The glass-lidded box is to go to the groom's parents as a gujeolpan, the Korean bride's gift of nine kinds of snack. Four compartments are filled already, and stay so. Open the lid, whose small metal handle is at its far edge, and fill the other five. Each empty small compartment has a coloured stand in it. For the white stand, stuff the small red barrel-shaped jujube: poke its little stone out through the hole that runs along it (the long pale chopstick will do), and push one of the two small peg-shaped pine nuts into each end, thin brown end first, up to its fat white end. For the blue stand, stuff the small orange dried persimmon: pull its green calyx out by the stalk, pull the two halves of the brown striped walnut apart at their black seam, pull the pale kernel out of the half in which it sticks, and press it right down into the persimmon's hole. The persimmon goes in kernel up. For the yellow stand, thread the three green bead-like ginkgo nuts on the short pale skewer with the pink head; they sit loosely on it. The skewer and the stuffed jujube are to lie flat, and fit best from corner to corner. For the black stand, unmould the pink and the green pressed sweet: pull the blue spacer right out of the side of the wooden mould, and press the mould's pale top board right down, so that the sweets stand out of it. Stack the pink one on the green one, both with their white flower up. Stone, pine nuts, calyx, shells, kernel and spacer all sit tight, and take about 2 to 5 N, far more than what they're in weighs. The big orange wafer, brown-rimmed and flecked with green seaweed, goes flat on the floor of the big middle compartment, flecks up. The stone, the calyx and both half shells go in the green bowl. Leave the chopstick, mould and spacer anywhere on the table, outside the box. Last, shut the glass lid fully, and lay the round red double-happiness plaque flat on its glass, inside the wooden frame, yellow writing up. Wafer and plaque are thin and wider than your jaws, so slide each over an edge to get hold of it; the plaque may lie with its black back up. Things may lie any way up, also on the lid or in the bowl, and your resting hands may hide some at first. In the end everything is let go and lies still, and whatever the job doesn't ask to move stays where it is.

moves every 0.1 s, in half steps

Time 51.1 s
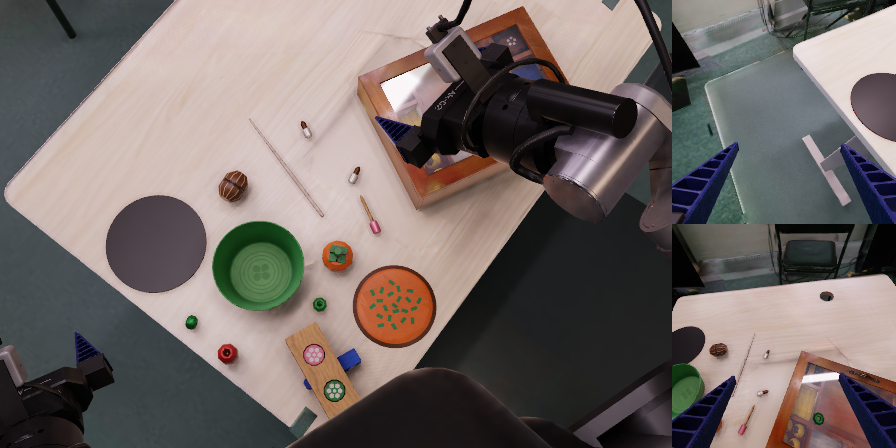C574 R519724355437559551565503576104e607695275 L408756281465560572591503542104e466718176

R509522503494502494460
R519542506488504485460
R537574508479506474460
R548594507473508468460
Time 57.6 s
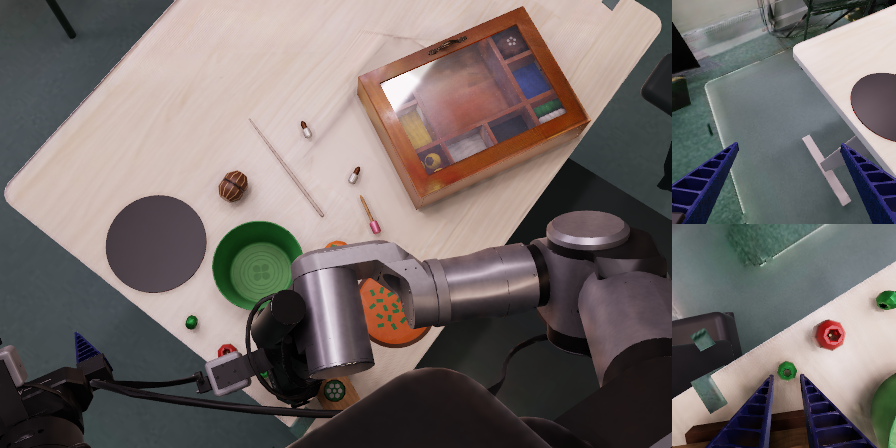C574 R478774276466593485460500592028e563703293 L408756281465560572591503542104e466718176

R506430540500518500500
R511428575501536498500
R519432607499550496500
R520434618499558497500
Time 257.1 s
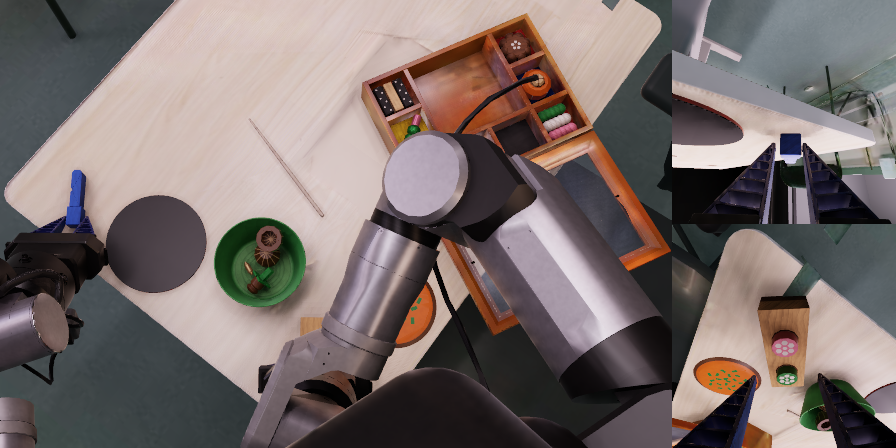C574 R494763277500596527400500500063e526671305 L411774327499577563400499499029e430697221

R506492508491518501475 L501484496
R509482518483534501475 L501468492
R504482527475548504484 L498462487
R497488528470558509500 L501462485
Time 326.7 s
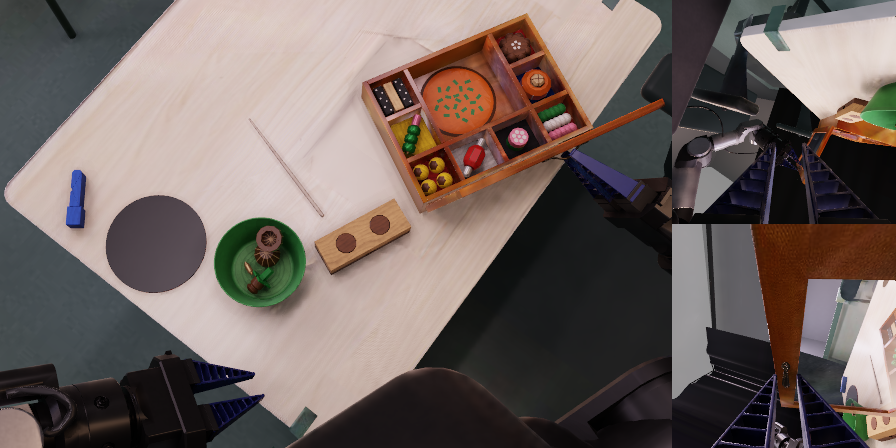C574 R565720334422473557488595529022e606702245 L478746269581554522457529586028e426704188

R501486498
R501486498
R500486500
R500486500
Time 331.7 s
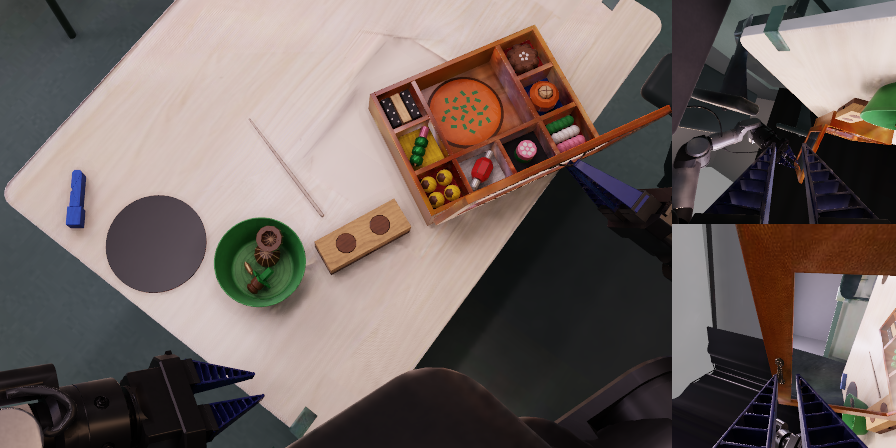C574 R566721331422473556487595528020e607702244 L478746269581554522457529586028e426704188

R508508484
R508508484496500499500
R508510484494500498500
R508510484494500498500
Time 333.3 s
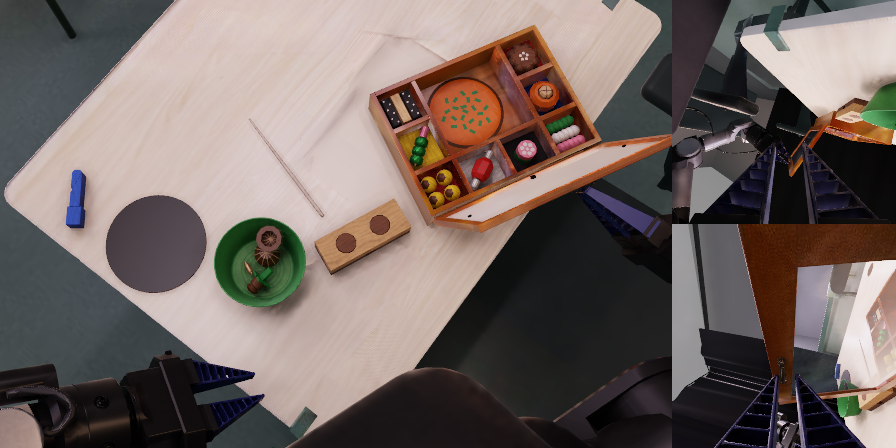C574 R569723324421479557490597522018e609699238 L478746269581554522457529586028e426704188

R501496503
hold
R502496501500500500508e493506496
Re493506496
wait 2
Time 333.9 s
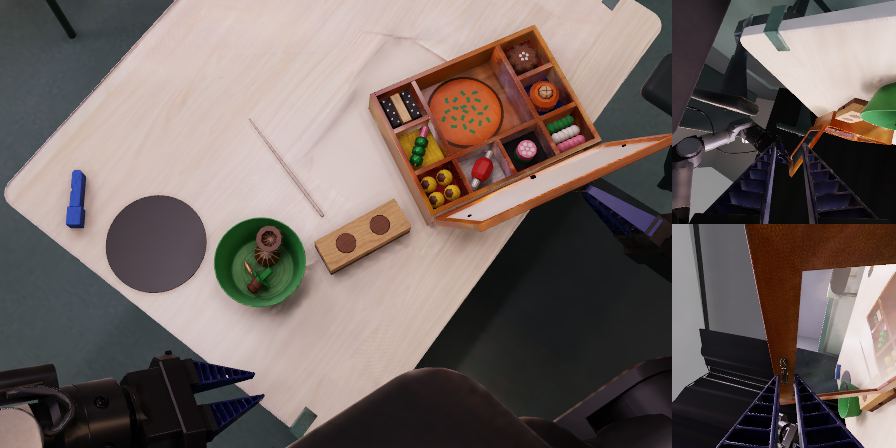C574 R569722324421479558490597523017e608700237 L478746269581554522457529586028e426704188

R498500499500500500508
hold
hold
hold
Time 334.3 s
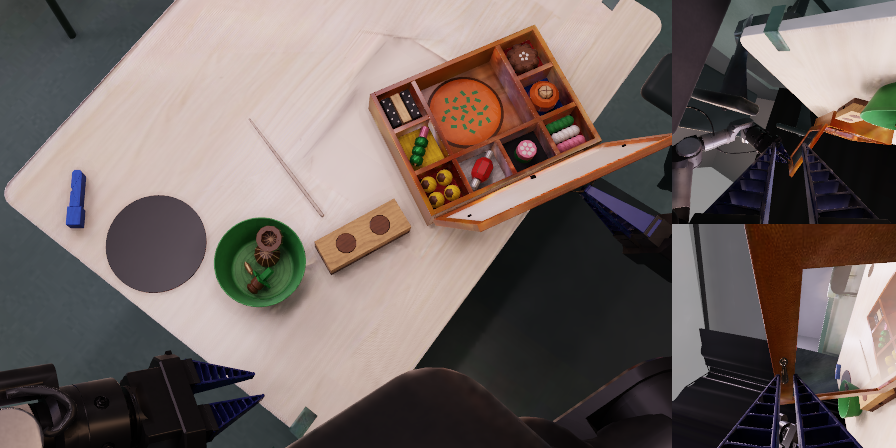C574 R569722324421479558490597523015e608700237 L478746269581554522457529586028e426704188

hold
R501504498494500498514
R502506494489502496505
R505506491485502495500
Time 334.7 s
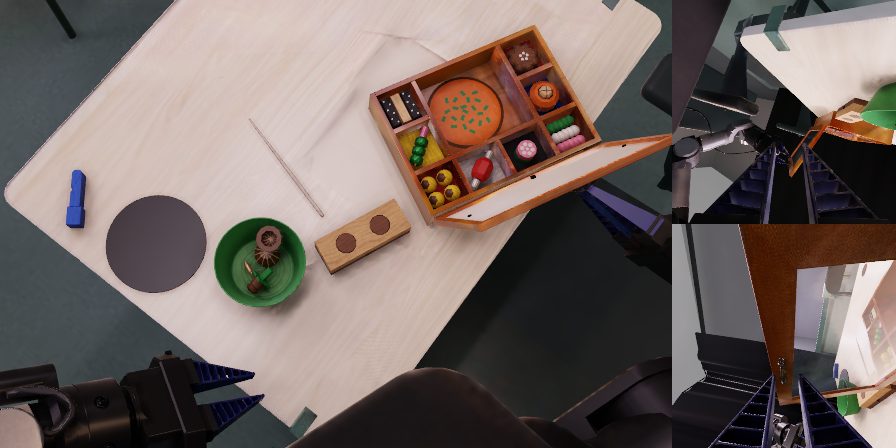C574 R570723324421483559492598518023e609698235 L478746269581554522457529586028e426704188

R503506491485500495500
R502504494493500496500
R501502496
R501500498500500500495
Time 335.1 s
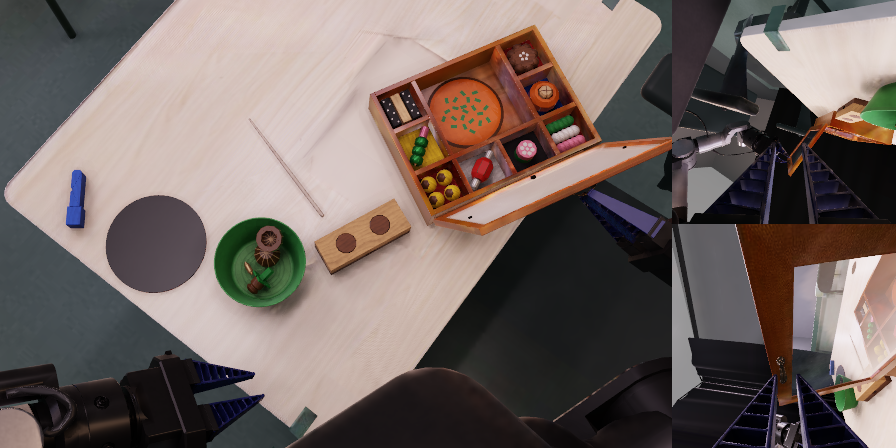C574 R570723323421487560494599513020e610696232 L478746269581554522457529586028e426704188

R501498496498500499495
R501496496498500499494
R501494496500500500494
R503496499500500500495
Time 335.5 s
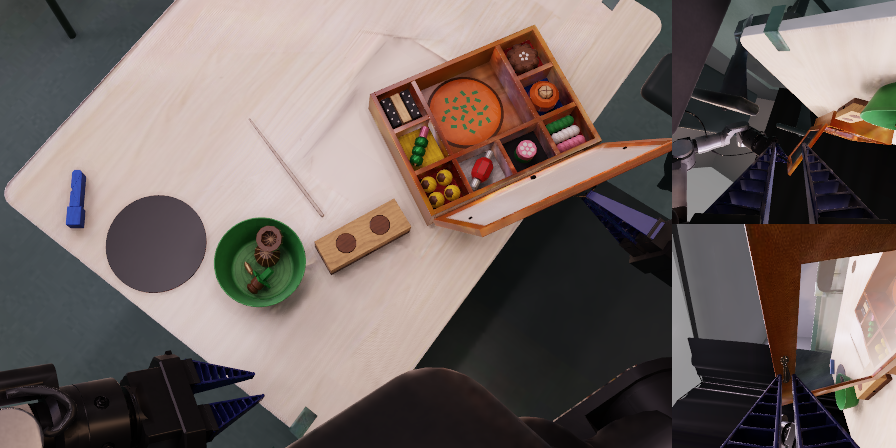C574 R570722323421487560494599513012e610696232 L478746269581554522457529586028e426704188

hold
hold
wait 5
R497496508504500501500
R492492516508500503500
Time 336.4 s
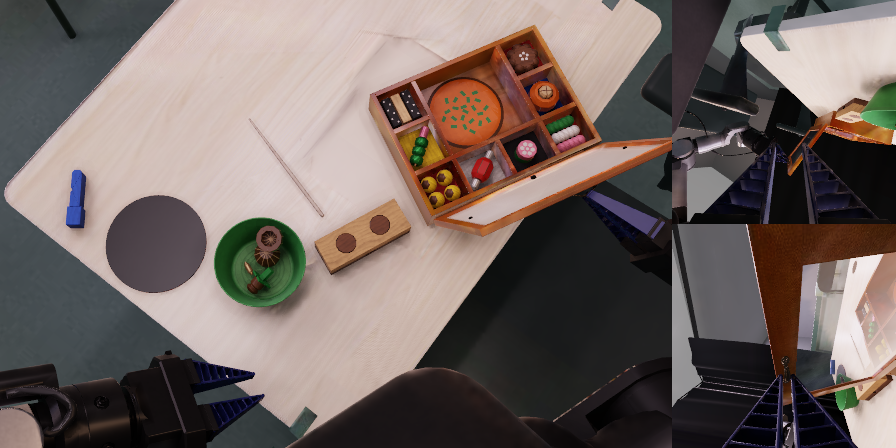C574 R570722323421486560493599514010e610696232 L478746269581554522457529586028e426704188

R491490520509500505500
R492492518509500505500
R494496511
R494498511
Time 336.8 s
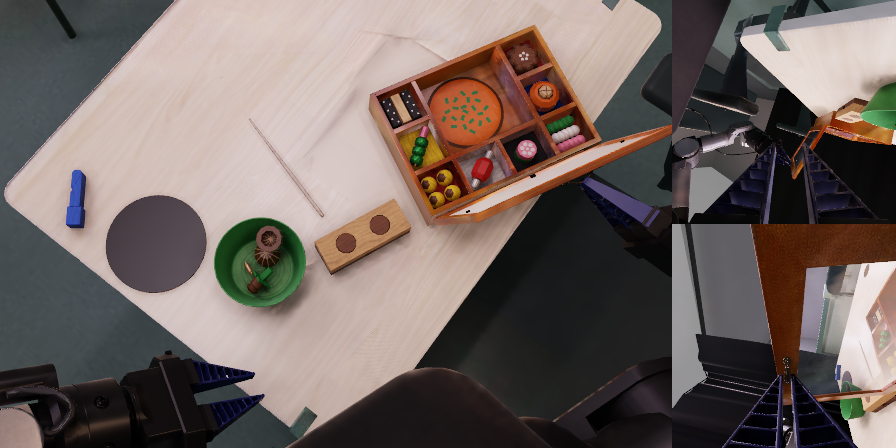C574 R569720326421482559491598518010e609698236 L478746269581554522457529586028e426704188

R494498511504500501500
R494498511
R495500509504500501500
R494500511
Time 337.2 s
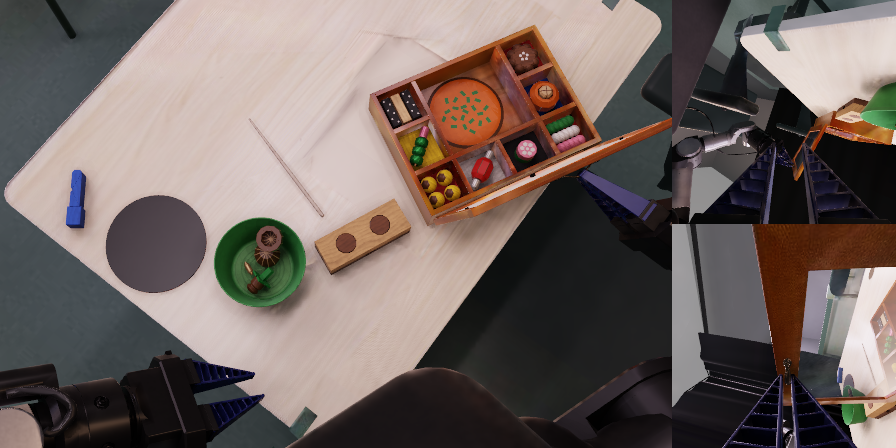C574 R568720328422479559490597521010e608699237 L478746269581554522457529586028e426704188

R494498511504500501500
R496500507
R499502504500500500495
R499502502500500500495
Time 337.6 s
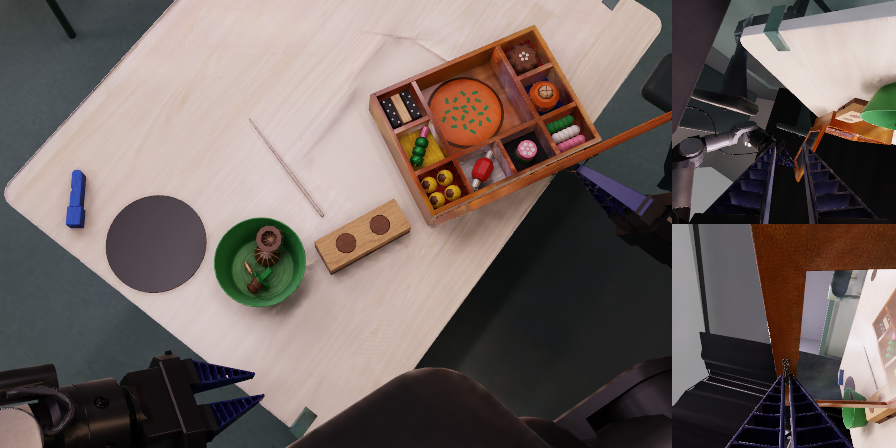C574 R567720330422479558490597522007e608700239 L478746269581554522457529586028e426704188

R498500499500500500495
R498500499500500500495
R498500499500500500495
R498500499500500500506
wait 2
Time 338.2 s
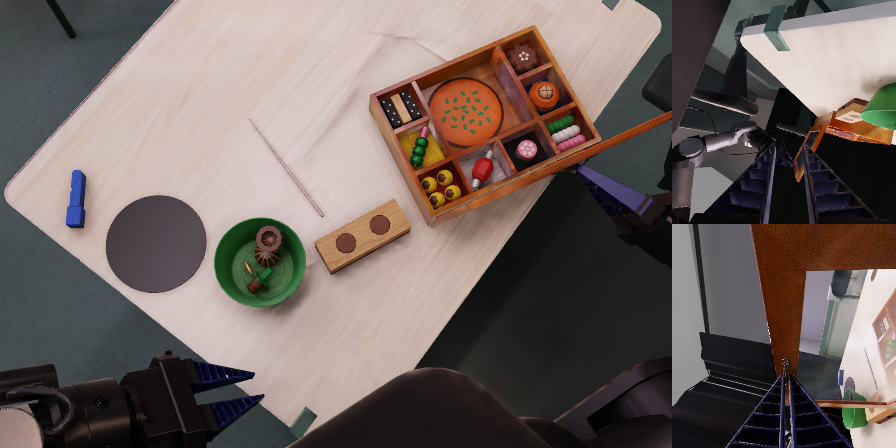C574 R567720330422479559490597522007e608700239 L478746269581554522457529586028e426704188

hold
R491498514491492495500
R484496529482486490500
R480496535478484484500
R480498534477484486500
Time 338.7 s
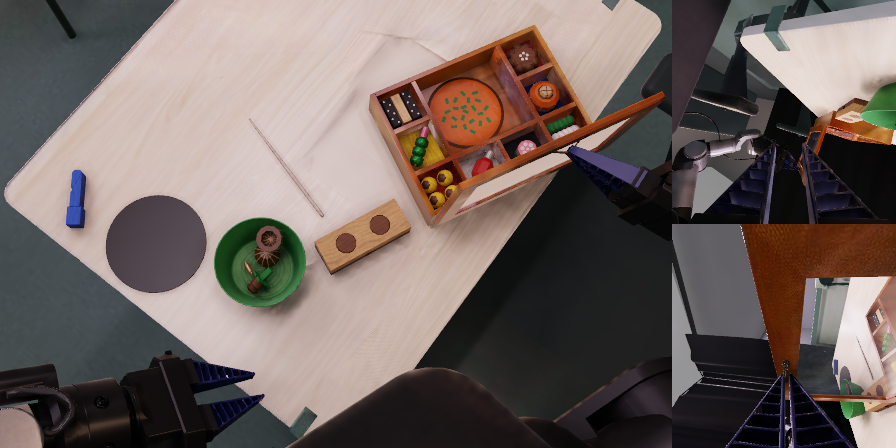C574 R564718335416491553495599509007e614695244 L478746269581554522457529586028e426704188

R480500534477484486500
R480502535475484486500
R480504535475482487500
R480506535477482488500
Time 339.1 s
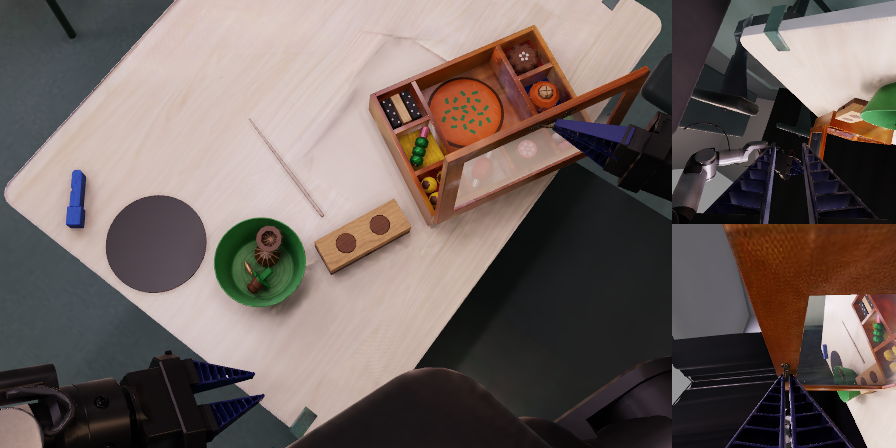C574 R560718343410507543503600491007e619688256 L478746269581554522457529586028e426704188

R480508535476486490500
R482510536474486489500
R482512536475492487500
R482514536477498486500
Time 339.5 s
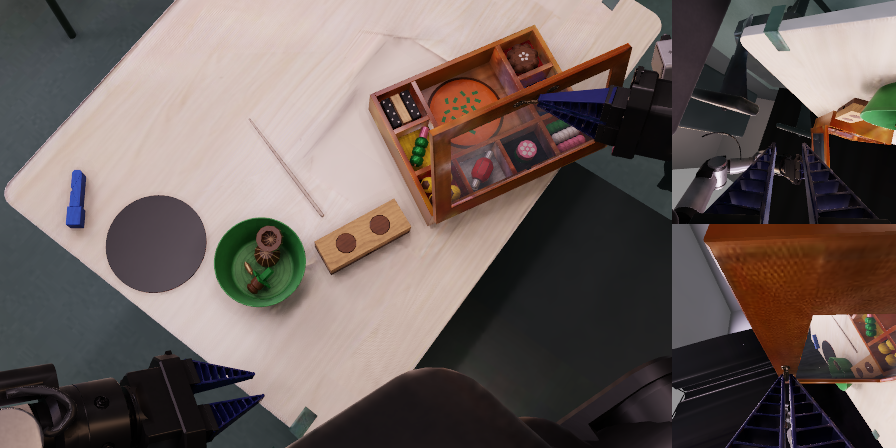C574 R556720350408521534512596473007e620681269 L478746269581554522457529586028e426704188

R482516536477504486500
R482516536478506484500
R482518534478506484500
R483520532478504484500
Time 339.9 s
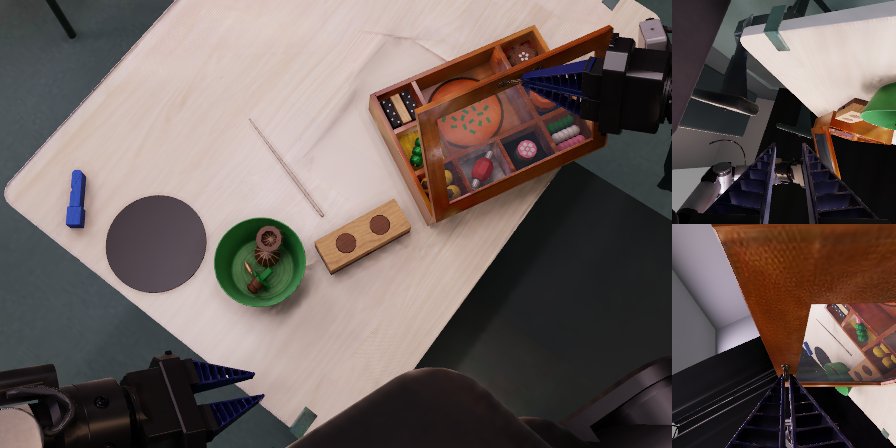C574 R553723358413536533520588457007e620676277 L478746269581554522457529586028e426704188

R483520532480504485500
R483522532480504485500
R483522532483504488500
R483522532485504489500e477498539
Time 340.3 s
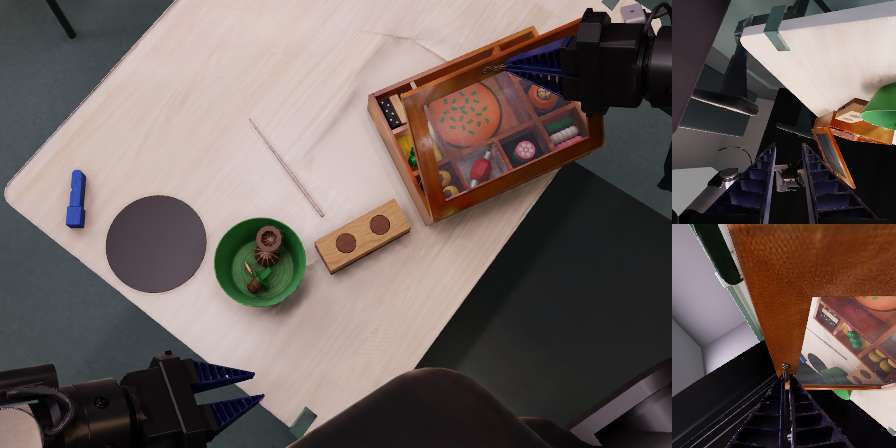C574 R549727364418548530526579444007e617672286 L478746269581554522457529586028e426704188

R484524535487506487500
R484522535489504488500
R485522533487504489500
R482522534487506489500
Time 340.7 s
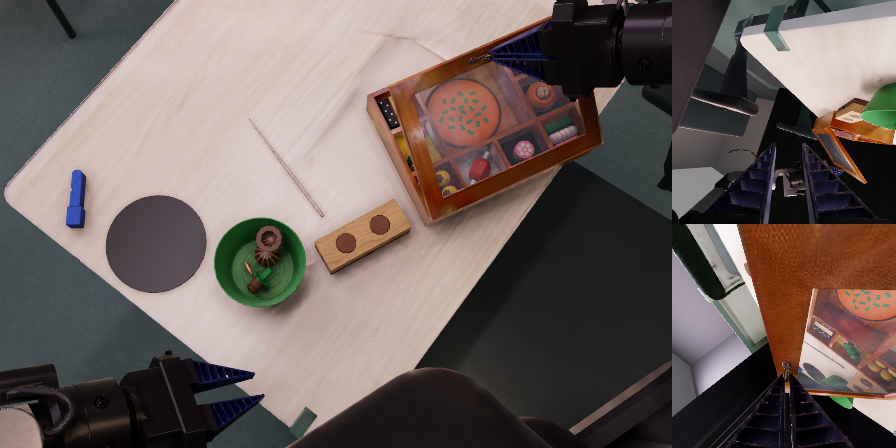C574 R546733370423558527530570436007e612671293 L478746269581554522457529586028e426704188

R484524535490506486500
R484524535490508486500
R487524534491510482500
R487524534494512481500
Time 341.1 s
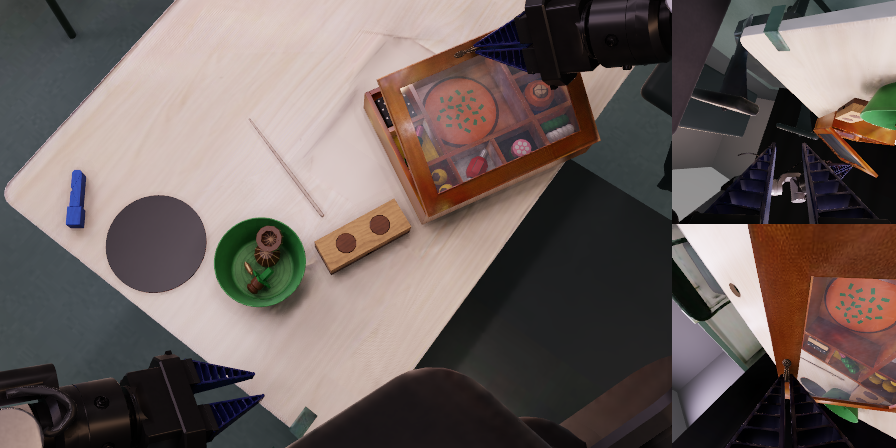C574 R543739375432569526534561428007e606670300 L478746269581554522457529586028e426704188

R487524534494512479500
R486526531495512477500
R486526531496512475500
R486528529496512475500
